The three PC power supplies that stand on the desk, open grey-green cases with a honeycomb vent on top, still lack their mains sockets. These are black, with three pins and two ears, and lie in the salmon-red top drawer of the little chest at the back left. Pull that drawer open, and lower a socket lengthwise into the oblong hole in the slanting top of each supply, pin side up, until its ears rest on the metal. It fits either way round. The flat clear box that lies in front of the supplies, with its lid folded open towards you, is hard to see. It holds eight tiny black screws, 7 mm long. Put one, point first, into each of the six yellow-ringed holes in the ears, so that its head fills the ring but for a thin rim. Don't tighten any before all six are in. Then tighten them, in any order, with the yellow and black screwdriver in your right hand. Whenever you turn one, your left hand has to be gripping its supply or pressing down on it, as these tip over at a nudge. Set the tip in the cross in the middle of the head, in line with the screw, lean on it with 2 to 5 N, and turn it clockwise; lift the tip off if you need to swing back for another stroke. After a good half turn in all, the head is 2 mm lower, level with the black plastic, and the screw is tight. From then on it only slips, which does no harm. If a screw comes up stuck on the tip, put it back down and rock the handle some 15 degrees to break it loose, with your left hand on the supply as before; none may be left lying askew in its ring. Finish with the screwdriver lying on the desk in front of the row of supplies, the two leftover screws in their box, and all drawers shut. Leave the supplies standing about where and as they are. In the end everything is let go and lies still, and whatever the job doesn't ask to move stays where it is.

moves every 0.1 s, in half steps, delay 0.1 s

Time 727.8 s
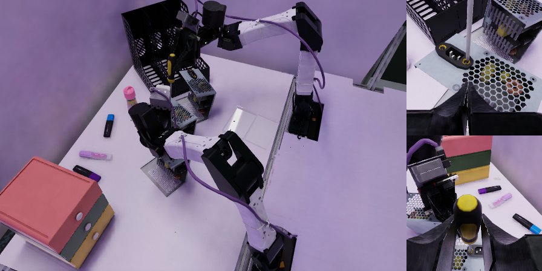C553 R475659435429495430430502571026 L471695423517521596598502482000

R489596507491554459490 L501506498497498495500
R492600508491556457490 L501506498497498495500
R492604510492556455490 L501506498497498495500
R495608514492556455490 L501506498497498495500
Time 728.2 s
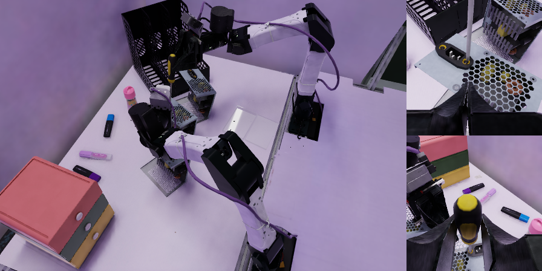C553 R475659435414496450450506586026 L471695423517521596598502482000

R498612515492556455490 L501506498497498495500
R500614516494556454490 L501506496497498495500
R502612516494558456490 L501506498497498495500
R504612515494558456490 L501504498497498495500
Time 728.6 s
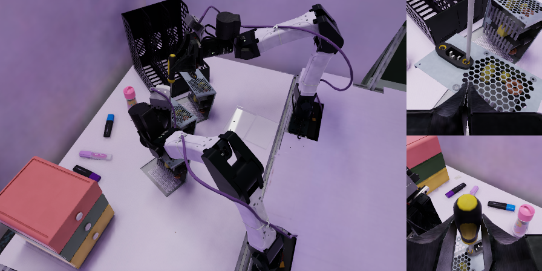C553 R474659435404498473473510596026 L471695423517521596598502482000

R505612517497556457490 L501506498497498495500
R505610517497556457490 L501504498497498495500
R507610517497554457490 L501504498497498495500
R507610517499556457490 L501506498497498495500
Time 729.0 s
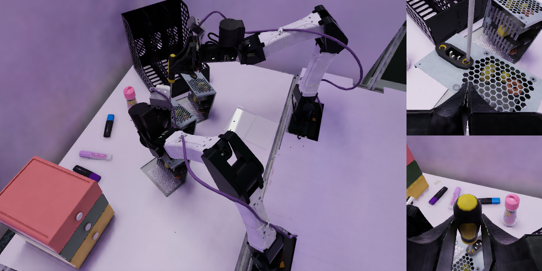C553 R475659436400500498498514599026 L471695423517521596598502482000

R506606515499554457490 L501506498497498495500
R506604513501554458490 L501504498497498495500
R504600514502552460490 L501504498497498495500
R506596513502552462490 L501504498497498495500
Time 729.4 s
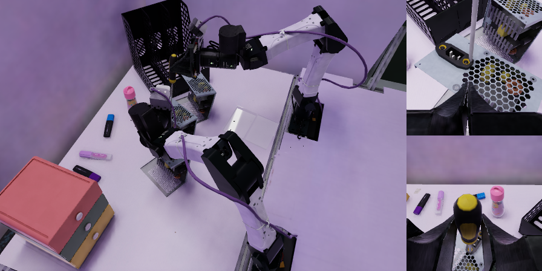C553 R475660437403505522523518596026 L471695423517521596598502482000

R507592511500552463490 L501504498497498495500
R506588509501552465490 L501504498497498495500
R506584507501550467490 L501504498497498495500
R507580504502548468490 L501504498497498495500
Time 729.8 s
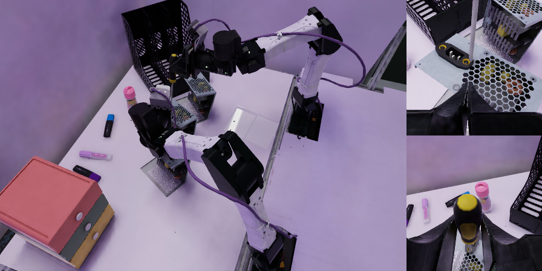C553 R475660438411510545546520587026 L471695423517521596598502482000

R504576499502540470490 L501504498497498495500
R501572496503532472490 L501504498497498495500
R501548498501522481490 L501504498497498495500
R501526498497512490490 L501504498497498495500
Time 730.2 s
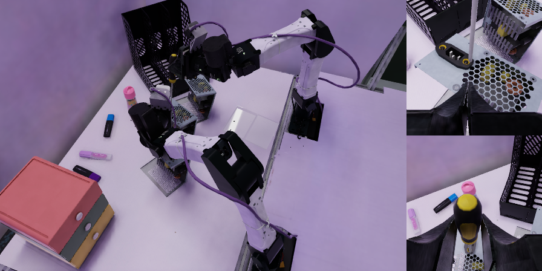C553 R475660438421513560561520577026 L471695423517521596598502482000

R509498504496508501490 L501504498497498495500
R514470507494506508490 L501504498497498495500
R523452508493504512490 L501504498497498495500
R532436512492504517490 L501504498497498495500
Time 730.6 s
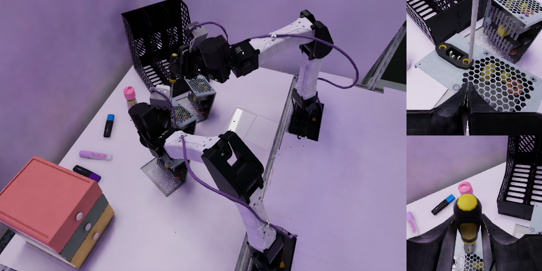C553 R476660439422514561563522575026 L471695423517521596598502482000

R530438511492504517490 L501502498497498495500
R523458508493502512490 L501502498497498495500
R511486501495502505490 L501502498497498495500
R501506496 L501502498497498495500
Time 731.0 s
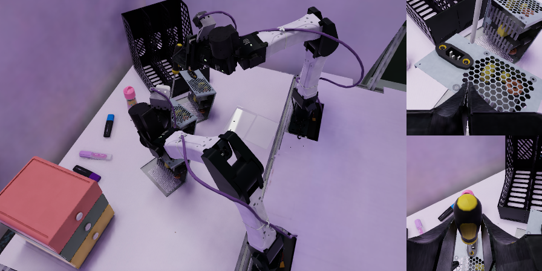C553 R480652440422510562562528574026 L471695423517521596598502482000

R500500500500500500490 L501502498497498495500
L501502498497498495500
L501500498497498495500
L501500498497498495500
L501500498497498495500
L501500498497498495500
L501500498497498495500
L501500498497498495500
L501500498497498495500
L501500498497498495500
L501500498497498495500
L501500498497498495500
R476486471513470501490 L501500498497498495500
R453470442523438500490 L501500498497498495500
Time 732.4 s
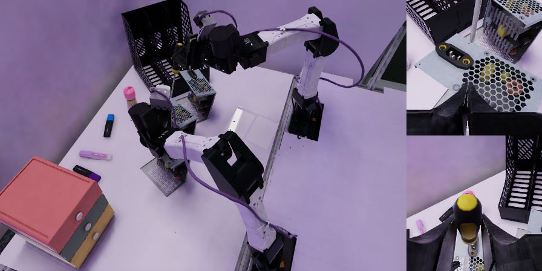C553 R480651440421510561561528574026 L471695423517521596598502482000

R458468430530404511490 L501500498497498495500
R473468431531384523490 L501500498497498495500
R498480447528376528490 L501500498497498495500
R511472447523372533490 L501500498497498495500
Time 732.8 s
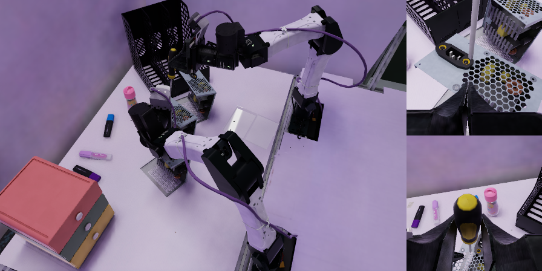C553 R476653435403505524524519595026 L471695423517521596598502482000

R517472441521368534490 L501500498497498495500
R526482435523364531490 L501500498497498495500
R533494439524362529490 L501500498497498495500
R540504448524362529490 L501500498497498495500
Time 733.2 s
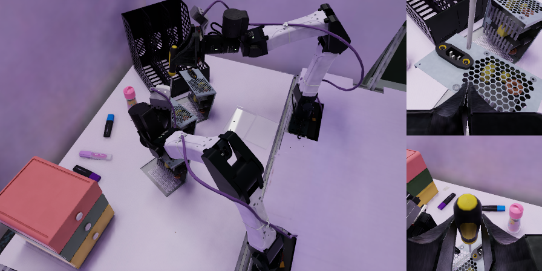C553 R477650435404493474473512595026 L471695423517521596598502482000

R528520466525368524490 L501500498497498495500
R514536482526378520490 L501500498497498495500
R500528492518418514490 L501500498497498495500
R497514497509458510490 L501500498497498495500
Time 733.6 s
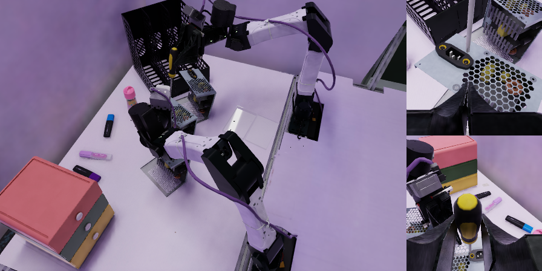C553 R476655436425491434434503575026 L471695423517521596598502482000

R508506490504480507490 L501500498497498495500
R505502488501488504490 L501500498497498495500
R502510493500492500490 L501500498497498495500
R500516494499494496490 L501500498497498495500
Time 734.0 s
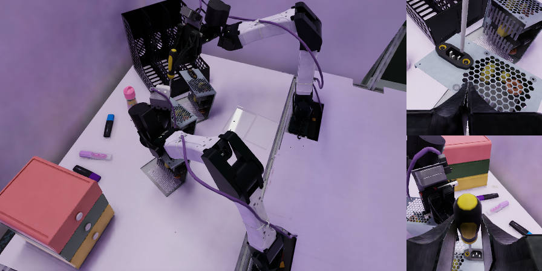C553 R476656436434490426426497567026 L471695423517521596598502482000

R499518496499494496490 L501502498497498495500
R499518496498496494490 L501502498497498495500
R499518496498496494490 L501502498497498495500
R497520497498496494490 L501502498497498495500
